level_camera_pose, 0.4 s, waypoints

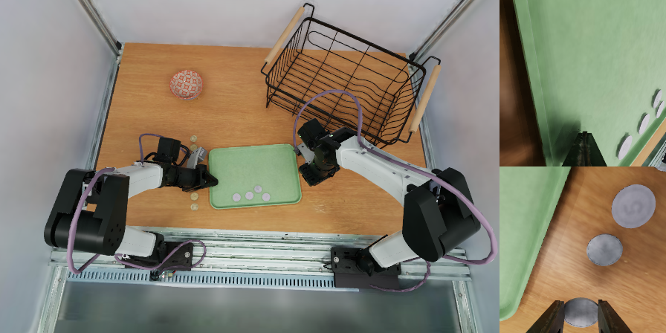R 210 783 218, 2 100 -4, 87 0 49, 23. L -102 809 211, 74 68 5, 67 -74 3, 0. Camera 823, 1 95 31, 100 -1 0
R553696305502600496587500549023 L475702303574568505567426503000

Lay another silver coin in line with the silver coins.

R553701305501600498587500549016 L473704302571571504571429506000
